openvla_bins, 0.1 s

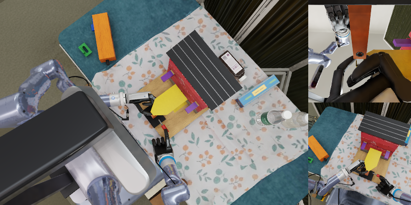R 49 117 1001, 25 -96 15, -2 15 99, 15, tips -36 76 127, -36 115 133, -33 84 80, -50 84 71, -68 90 65. L -2 45 985, 53 64 -55, 80 -59 9, 13, tips 45 73 127, 49 111 133, 39 83 80, 54 85 69, 70 91 59. Camera 1108, 0 -16 -99

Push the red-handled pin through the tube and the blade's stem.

128 128 128 127 128 127 0 128 128 128 128 128 128 128 128 128 128 128 128 128 128 128 128 128 128 128 128 128 0 128 128 128 128 128 128 128 128 128 128 128 128 128 128 128
